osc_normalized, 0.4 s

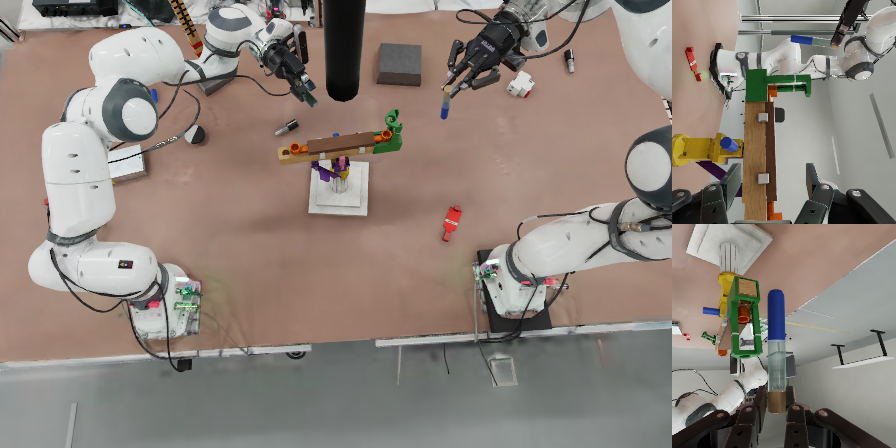R 334 -270 458, -57 71 -42, -80 -59 9, 18. L 435 41 321, -81 -59 1, 1 0 100, 60. Camera -177 11 1164, 29 -1 -96, -6 -100 0

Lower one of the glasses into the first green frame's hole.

[-0.134, 0.464, 0.255, 0.255, 0.046, 0.264, 1.00, 0.000, 0.000, 0.000, 0.000, 0.000, 0.000, -0.42]
